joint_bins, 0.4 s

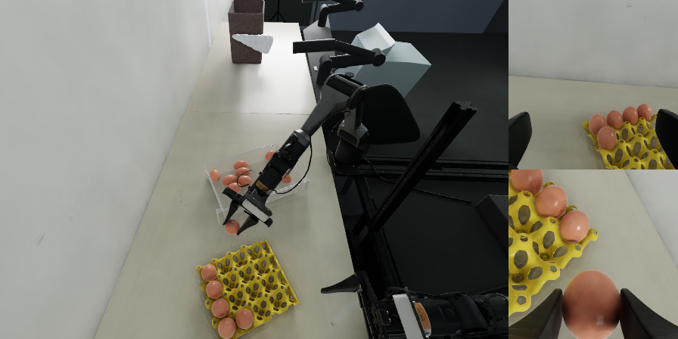R joints 43 117 -73 -29 -2 -5, 404 68 120, 58 53 -62, 82 -37 44, 42. L joints 6 1 1 -2 10 -3, 185 309 224, 99 8 -12, 9 -99 5, 98. Camera 330 399 736, 3 -66 -75, -100 -5 0

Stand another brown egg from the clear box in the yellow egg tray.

136 149 114 121 89 157 81 128 128 128 128 128 128 255
